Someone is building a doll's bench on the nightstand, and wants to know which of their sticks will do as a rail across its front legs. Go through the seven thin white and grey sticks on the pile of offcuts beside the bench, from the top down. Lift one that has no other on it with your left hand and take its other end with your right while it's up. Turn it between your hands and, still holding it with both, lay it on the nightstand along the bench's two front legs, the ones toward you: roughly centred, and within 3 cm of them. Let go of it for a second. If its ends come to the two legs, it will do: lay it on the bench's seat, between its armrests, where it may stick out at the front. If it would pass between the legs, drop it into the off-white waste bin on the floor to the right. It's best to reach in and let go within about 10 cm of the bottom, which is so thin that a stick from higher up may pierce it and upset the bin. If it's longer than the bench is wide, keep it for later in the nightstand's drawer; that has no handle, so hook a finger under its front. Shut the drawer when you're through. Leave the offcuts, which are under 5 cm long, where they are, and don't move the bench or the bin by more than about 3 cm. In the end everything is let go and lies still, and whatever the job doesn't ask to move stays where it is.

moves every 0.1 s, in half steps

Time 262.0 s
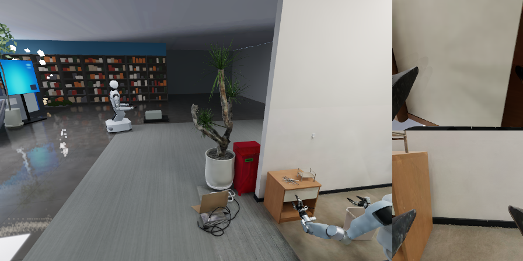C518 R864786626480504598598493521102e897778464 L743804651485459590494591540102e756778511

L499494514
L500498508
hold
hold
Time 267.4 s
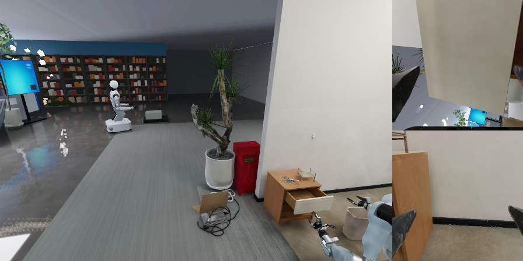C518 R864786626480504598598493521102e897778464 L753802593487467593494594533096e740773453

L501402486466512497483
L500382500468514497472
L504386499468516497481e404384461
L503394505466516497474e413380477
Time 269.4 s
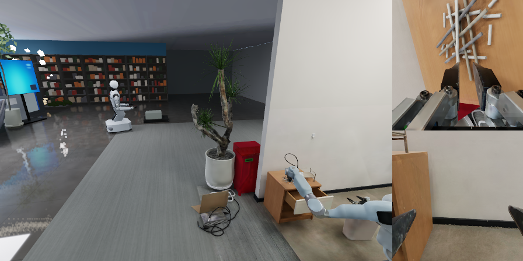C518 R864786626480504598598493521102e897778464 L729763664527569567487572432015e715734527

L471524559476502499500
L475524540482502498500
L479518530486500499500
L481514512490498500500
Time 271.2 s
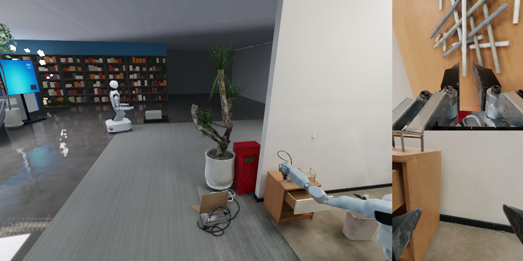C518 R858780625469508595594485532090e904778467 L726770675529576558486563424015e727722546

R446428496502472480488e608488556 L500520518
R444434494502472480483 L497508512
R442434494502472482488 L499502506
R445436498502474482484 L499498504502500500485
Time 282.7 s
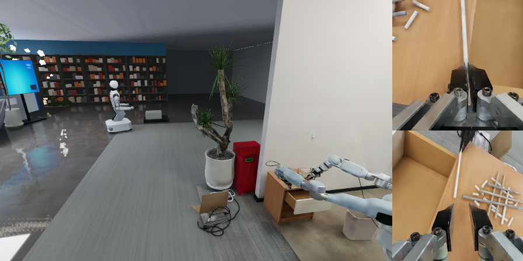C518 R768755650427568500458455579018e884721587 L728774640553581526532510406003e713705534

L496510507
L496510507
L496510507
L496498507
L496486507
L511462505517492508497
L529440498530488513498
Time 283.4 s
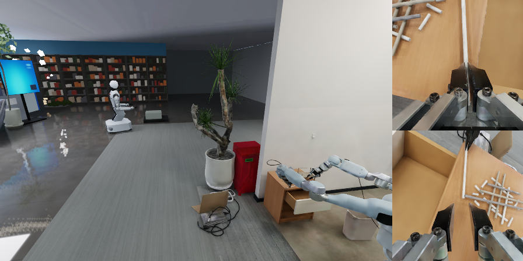C518 R768755650427568500458455579018e884721587 L727770642547581535538518409003e708704529

L558448486532492515498
L583462496530496513498
L563480493519502508498
L546490496515500507498
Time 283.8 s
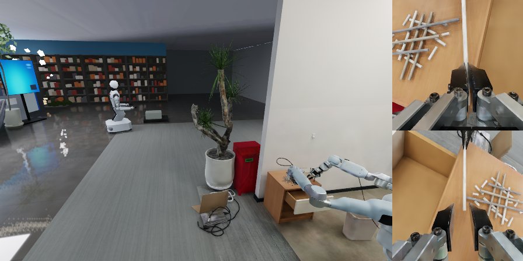C518 R768755650427568500458455579018e884721587 L737763642538576552539538416003e699702513

L538494504517494508498
L543494499515496507498
L528496496507500504498
L521496498505500503498
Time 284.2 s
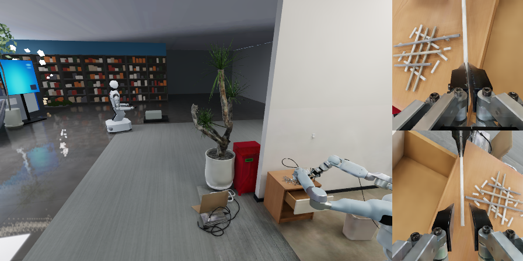C518 R768755650427568500458455579018e884721587 L743762642534573559540545420003e698703509

L514496503507496504498
L520498500507498504498
L516498499507498504498
L510498500
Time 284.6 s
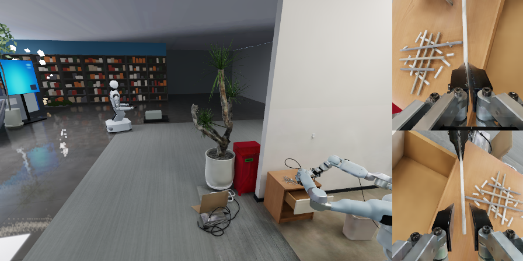C518 R768755650427568500458455579018e884721587 L747761643531571564541551424003e697704508

L512498501505498503498
L512498503507498504498
L515500499506500501498
L506500499
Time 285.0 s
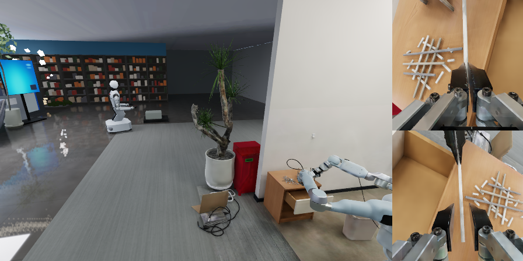C518 R768755650427568500458455579018e884721587 L749761643529568567541554427003e697704507

hold
hold
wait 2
R496518507
R493536515
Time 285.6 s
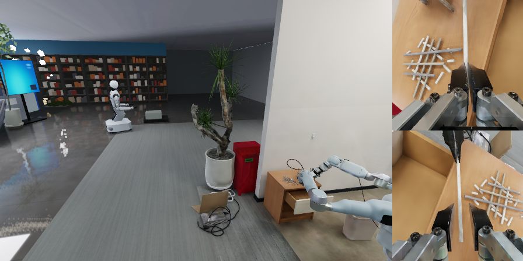C518 R767757651426568500458455578018e883721587 L749761643529568567541555427003e697704507

R493540515
R495532511
R496516507
R497508503e499488504
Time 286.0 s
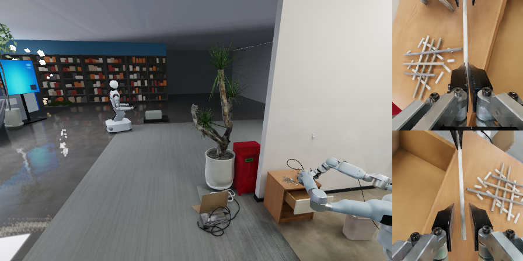C518 R766763653426568499458455579018e881722587 L749761643529568567541555427003e697704507

R496502501502498500482e501486504
R502500502502498498482
R502498502500500498490
hold
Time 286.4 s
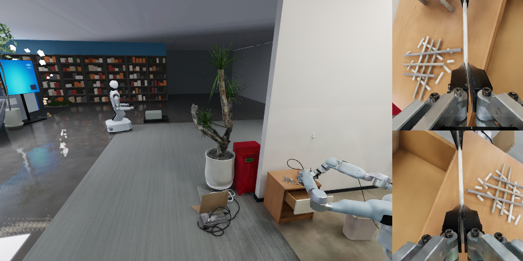C518 R766763653427568499457455578003e881721587 L749761643529568567541555427003e697704507

hold
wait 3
R512502503497506503498 L507500506497504503498
R522504503495512505498 L516502510495510505498
R534506505492516508498 L527502516492516508498
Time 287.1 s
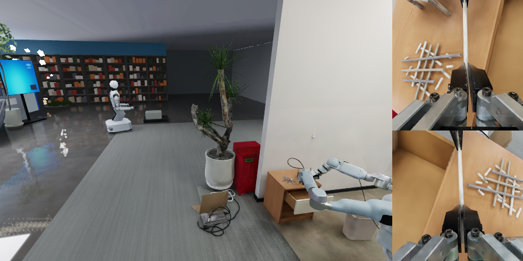C518 R769764654426567501462456582003e886723586 L752761644530571564536554424003e699703511

R538508506492518508498 L531502519490518510498
R552510507489524512498 L543502526487522512498
R560510507486528515498 L551502530485528513498
R564512508486530517498 L558502533484530515498
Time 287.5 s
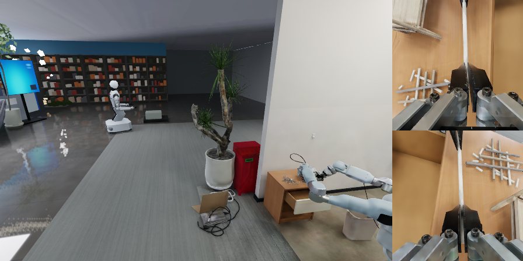C518 R780766655421561510482462591003e899731582 L762762649534579551516549414003e706700525

R562510507486530515498 L556502535484530515498
R560512507486530515498 L555504537484530515498
R558512508486530515498 L555506539487528514498
R534506503492518510498 L531504525492516508498e556500555
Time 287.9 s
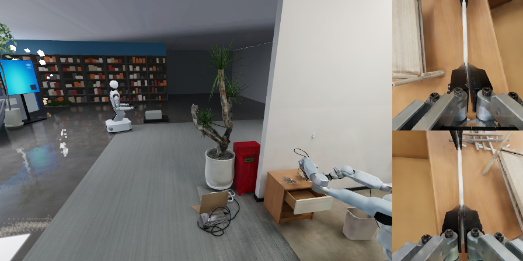C518 R792769658419555521505470595003e912739575 L774763656535586536493540409003e721696543

R523510517496508507498 L520514531495508505498
R520518531497506505498 L519522543495506503498
R522522531497506503498 L520526541497504503498
R506518518 L505524524
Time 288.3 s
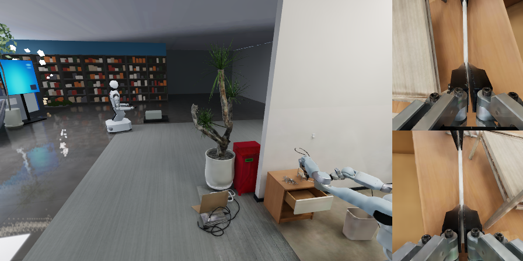C518 R797773663419553524510472595003e912741574 L778766663535588532488538408003e730698551

R498518510 L495524513
R497514503498500489498 L492528507499498487498
R500512498499500477498 L496530501498500479498
R500508498500500482498 L496522499498500483498
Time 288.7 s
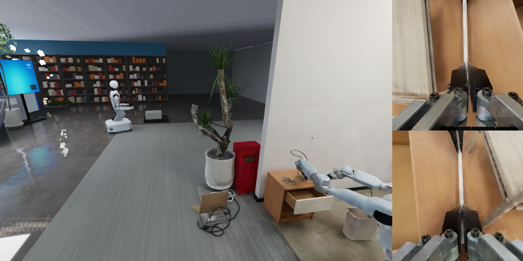C518 R797774664423560524508471595003e910738576 L777770664543584532492539408003e731702552

R501508496499500485498 L498518500499500485498
R501510496499500484498 L498518498499500485498
R501510496499498484498 L497520497498498483498
R501510496499498485498 L497518497499500487498
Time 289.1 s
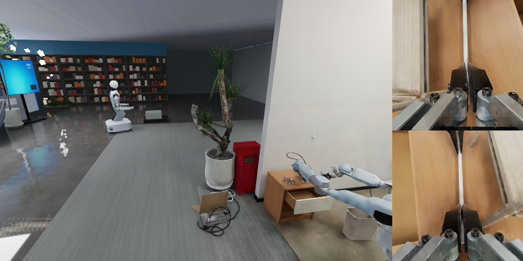C518 R797774664429566524505470595003e909735578 L777772664551580532495539408003e731706551

R501510496497500485498 L497520497499500487498
R503512497498500483498 L498520498499500485498
R503510497498500489498 L498516498498500491498
R501510496 L497514497
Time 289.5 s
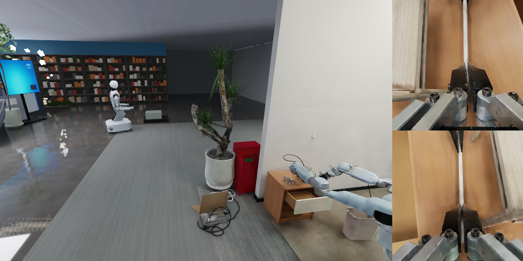C518 R797774664435572524502470596003e906731581 L777773665558575532499540408003e732709551

R501510496 L497514497
R501510494 L497514497
R501510494 L497514495
R501510494 L497514495
R501510494 L497514495
R501510494 L497514495
R501504494498500500514 L497506495498498502514
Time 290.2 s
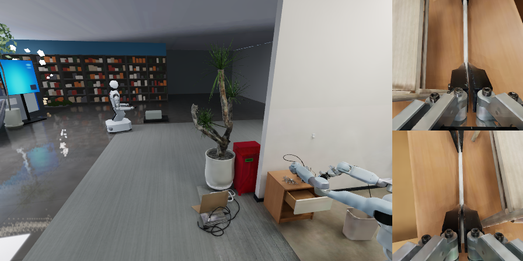C518 R797774665436573524503471596004e906731581 L777774665558575532499540408004e732709551

R501498494498500500514 L497498495498498502514
R501494494498500500511 L499494496500500502511
R499494494500498500505 L501494496500502502505
R497496495 L503496497
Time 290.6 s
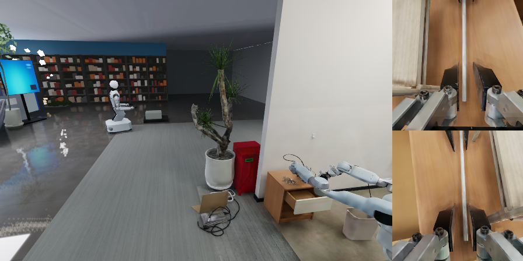C518 R798774664436573524503471596016e906730581 L777773664558575532500539408016e731709551

R497498497 L502498498
L504498499
R496498499 L504498499
R498498500 L504498499
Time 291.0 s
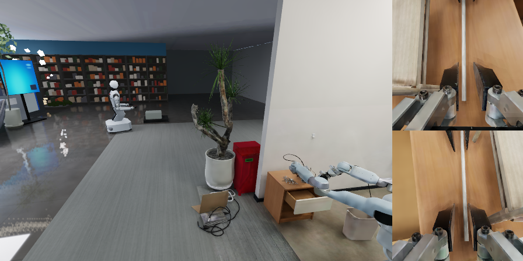C518 R798774664436573524502471596016e907730581 L776773664557575532500539408016e731709551

L504498499
L504498499
hold
hold
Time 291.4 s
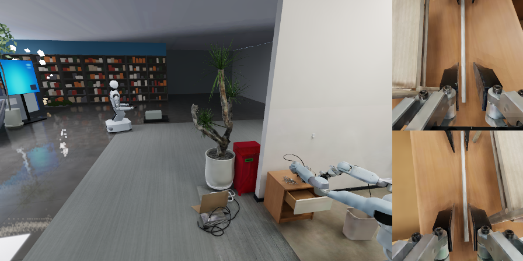C518 R798774664436573524502471596017e906730581 L777773664557575532499539408016e730708550

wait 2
R499506504 L490474490500496498500
R499514506 L482446478498492498500
R501512506 L475442482501484494500
R503512503 L485456486502478492500
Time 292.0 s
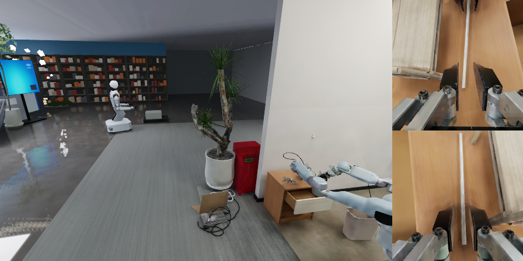C518 R797774665435572524502470595017e906730581 L772765661556574537509539408016e722706544

R504512501498502498483 L485480486498472491500
R504512501498502498483 L488488491498470489500
R504508501498502498491 L487496495498468489500
R502506500 L485502493498468489500
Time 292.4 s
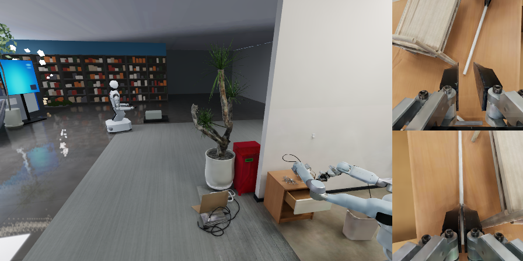C518 R797774665435573524502471596003e906730581 L768762661550571549533536413016e714707535

R503478486 L485502493498468489500
R502448472 L485504495498466489500
R486446432490492498498 L484504497498466489500
R469458399482486496498 L485504495498468489500
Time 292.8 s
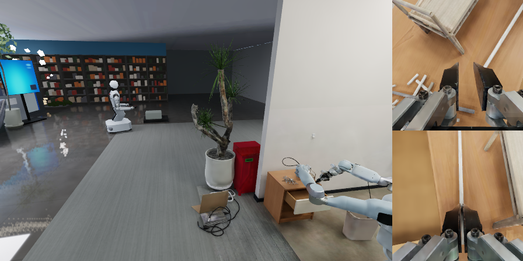C518 R796769655437576518500477597003e908728581 L763762661541569560557532424016e709710528

R458488391479484493498 L482502496498466491500
R454508394479484491498e481480512 L480504496498466491500
R447546425483486492498e463496512 L482502496498466489500
R444576455487488493498 L478506497498466489500
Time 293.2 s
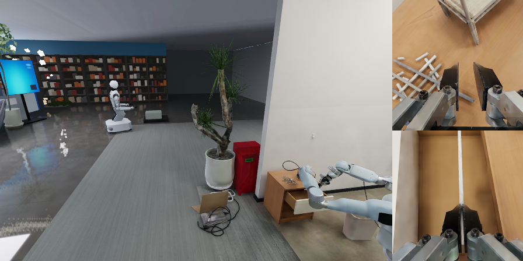C518 R786774637440580500488491599003e902727583 L758762662528567568576527442016e706714524

R446598474487492495498 L480506500498466489500
R451604481487494495498 L478506499498466489500
R458594487491498496498 L476506499498466489500
R465584490493498496498 L471504500497466493500
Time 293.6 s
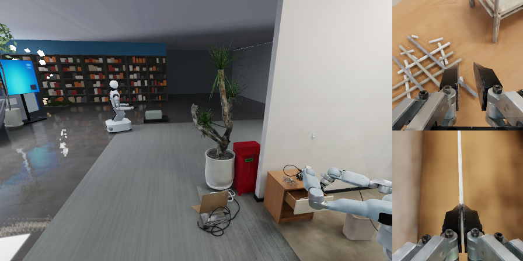C518 R776794632443582491484499599003e890733583 L753763662516566573591519463016e706714523

R475566494 L473504502497466493500e501474506
R482552498 L472502504497466493500
R487536501 L474504505498466491500
R490526500 L477506503498466489500
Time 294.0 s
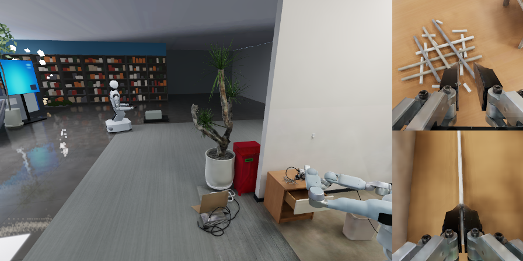C518 R773804632443582490483501599003e885736582 L747763664500567574598513488016e707712525

R494512501e497490503 L475510503498466489500e509494516
Re503486507 L476508505498466489500e510482521
R503496507 L468504505497466493500
R501492506 L468504507497466493500
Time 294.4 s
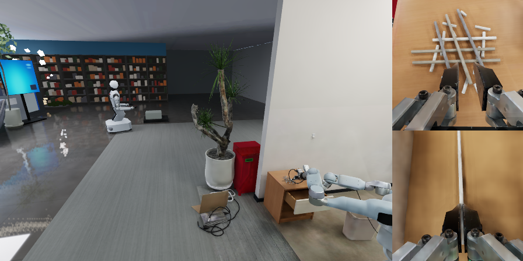C518 R772806631444582490483501599003e884735582 L741764664486568572599506513016e709711529

R499492504 L472506506498468491500
R499492504 L476508505498472491500e514488521
R498494502 L479508504499476494500e512482519
L477502503498480498500
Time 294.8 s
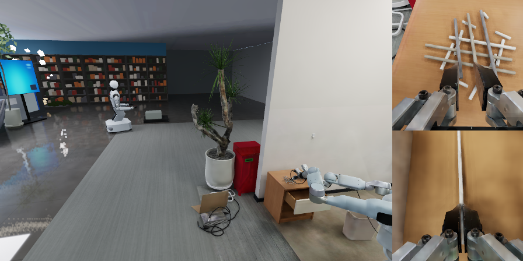C518 R772805632443582490483500599003e884735583 L737765665477570568595501532016e712711533

Re503486505 L484504501498484498500
Re503484507 L487502501499488496500
R503502503 L494502501498494498500
L494502501
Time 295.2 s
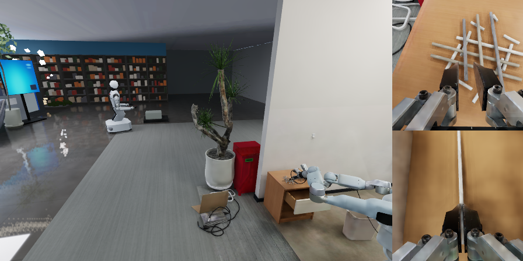C518 R772805632443582490484500599003e884733583 L735765666473571566593500537016e714711535

hold
L496502499
L497502497
L497502497
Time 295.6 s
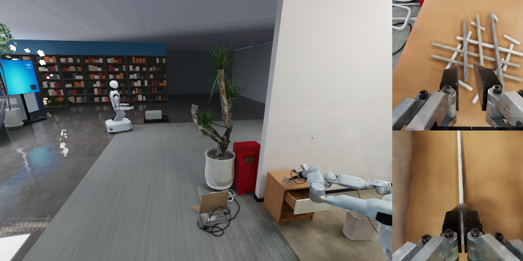C518 R772805632443582490483500599003e884733583 L735765666473571566593500538016e714711535

hold
hold
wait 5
R500500500500500500516 L502520500
R500500500500500500516 L502538500500498498500
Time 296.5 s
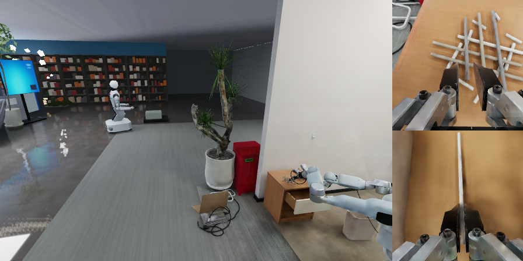C518 R772805632443582490483500599010e885733583 L735767666473571565592500538016e714711535

R500500500500500500513 L502542498
L504534499
R510458500 L503516503
R518418502 L502508502
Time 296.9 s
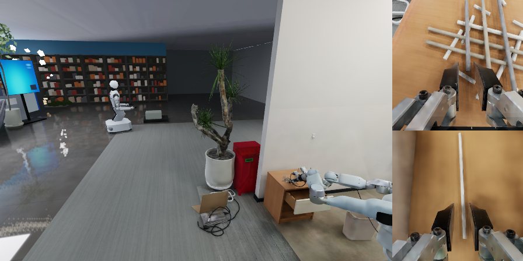C518 R774801632444582490484501599018e887731584 L735772665473571565592499539016e714713535

R516408501505496505500 L502500502502502500484
R513426495509492506500e541462509 L502500502502502500484e500486502
R519442488509492504500e544466505 L500502500500500502491e499484504
R519442490509492504500
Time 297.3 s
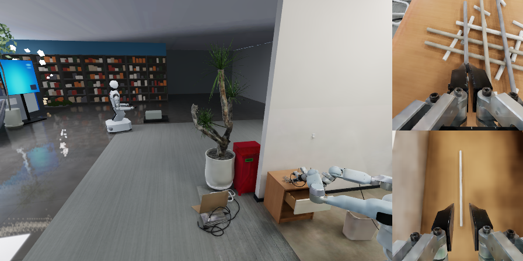C518 R778786632441581492480495598018e896724585 L735773665473571565592500539003e714712535

R518442485509490506500 L502476502
R519442486511488506500 L500452502
R519442488513488507500 L503458488505514507498
R519442490513490507500 L506480471507530514498
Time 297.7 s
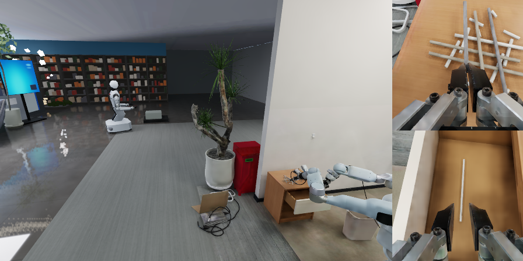C518 R783775630438578494474487596018e904720585 L735766664475569568595503532003e711710532

R519440490513490507500 L509504457506536518498
R518438492513488507500 L515504458506536518498
R510442502515488507500 L515504460505536515498
R501444515514488509500 L512502464505536515498e468468448
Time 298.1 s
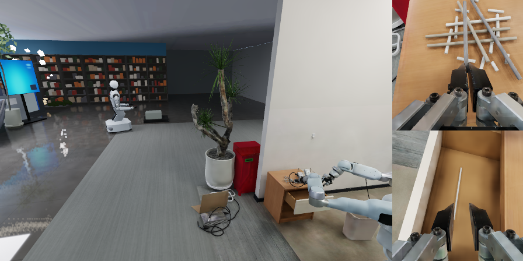C518 R786764630434575496467476592018e909716584 L737767656486563576599514506003e703708520

R496448520513488507500 L509498467504536517498e474464451
R496452528511492506500e495474505 L509496467506536518498
R489458532511492506500 L507496469506534518498
R484468535509492504500 L508498471504534517498
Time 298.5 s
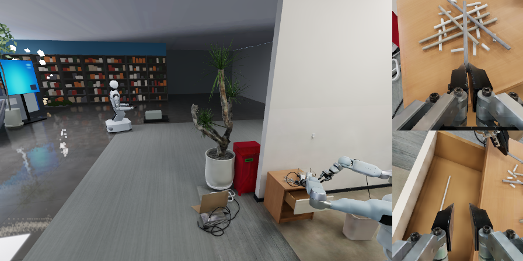C518 R784754636431572497463467587018e908712585 L739766650499558581594528482003e698703510

R480476535507494504500 L511494476505536515498
R480478537507496504500 L507492477507536516498
R480482537507496504500 L507494479507534516498
R476482536507494504500 L510494482505534515498
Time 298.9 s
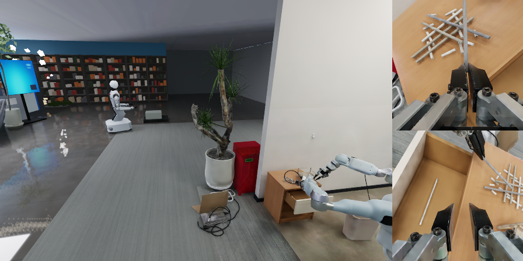C518 R780750643429570498460461583018e902710587 L742765646514555582582540459003e696701503

R475492531505496503500 L513492488505534515498
R471498529505496503500 L510488492506534518498
R472506525506496501500 L513490495506534518498
R473508521504498501500 L516490499505534515498
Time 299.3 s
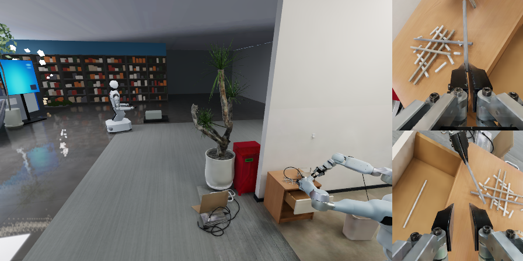C518 R774750648428569499458457580018e894709588 L746763644528555579563552442003e696698501

R476514515 L518490502505532515498
R477520511502498500500 L519488506505528515498
R480522506 L518490504504524511498
R483522502502500500500 L518492504504522509498
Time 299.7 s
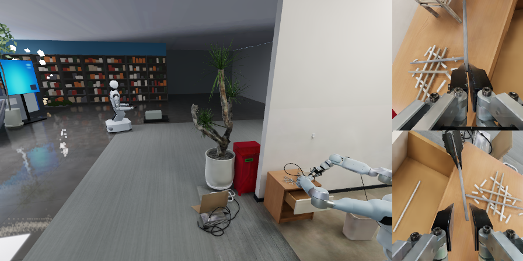C518 R770752650427568499458456579018e889710589 L750761645538555575545559433003e696697504

R485518503 L509496504503516507498
R486516499 L510496502501512506498
R490510498 L504496501501506504498
R496506499
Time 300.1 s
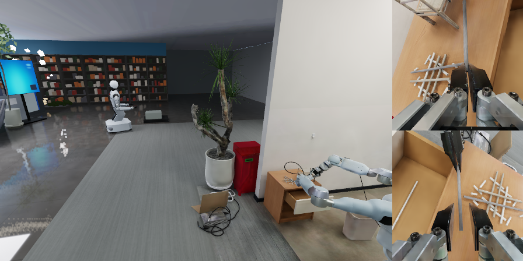C518 R768754651427568500458455579018e888711589 L752761645540556573539561431003e697696506

R500504500
R498504498
R498504498
R498504498
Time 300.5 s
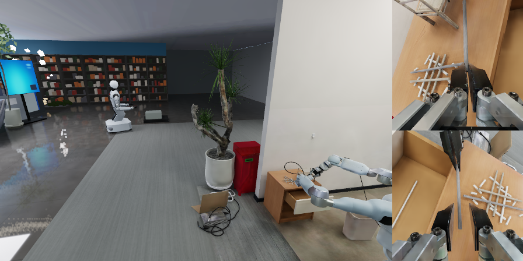C518 R768754651427568500458455579018e888711589 L752761645540556573539562431003e697696506

R498504498
hold
hold
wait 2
R497518505500498500500
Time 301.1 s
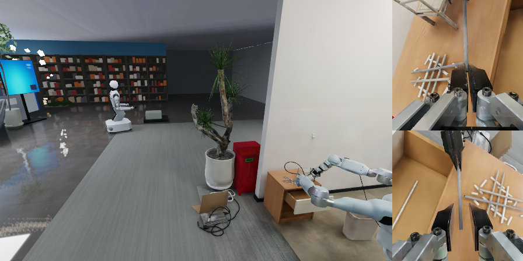C518 R768755651427568500458455578018e887711589 L752761645541556573539562431003e697695506

R492534510
R495538511
R497528512
R498514508
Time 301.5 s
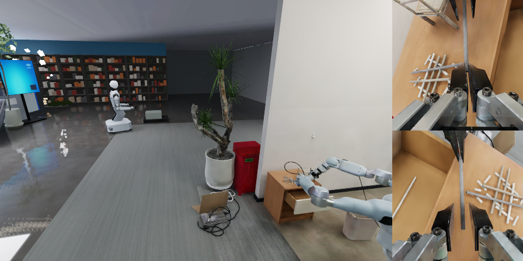C518 R766761652427568499457455578018e884713589 L752761645541556573539562431003e697695506

R499508504
R500502502500500500482
R500500502500500500482
R500500500500500500490
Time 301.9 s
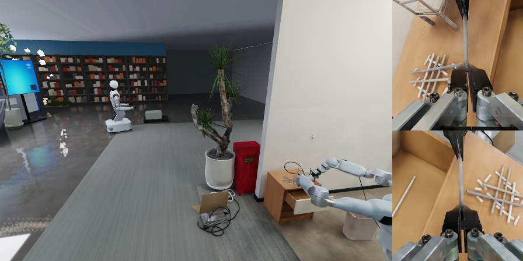C518 R766762653427568499457455578003e884714588 L752761645541556573539562431003e697695506

hold
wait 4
R510502502497504503498 L507502504498504502498
R520504502495510505498 L516502510495510503498
R528508504492516507498 L522502513492516507498
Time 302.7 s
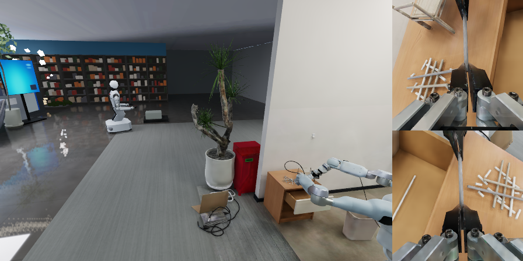C518 R769763653426567501462456582003e888716588 L754761646543558569534560428003e699695510

R530508504492518508498 L523502515492518508498
R540512505490524510498 L534504522489524512498
R550516505487530514498 L543506526487530514498
R554514506487530514498 L549506529487530514498
